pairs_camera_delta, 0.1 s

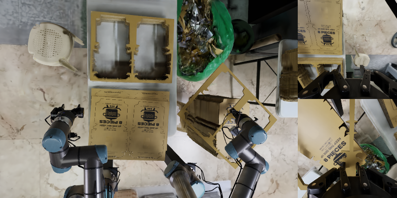R 507 79 1202, 6 -28 96, -72 -67 -15, 40. L -385 37 1013, -14 -38 91, -99 -2 -16, 70. Camera 2089, 16 5 -99

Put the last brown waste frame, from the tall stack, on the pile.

R: position x=-98 y=-93 z=-23 rotation rx=+0.9 ry=+0.3 rz=-8.7 grip=-40 | L: rotation rx=-0.1 ry=+0.1 rz=+0.0 grip=+1
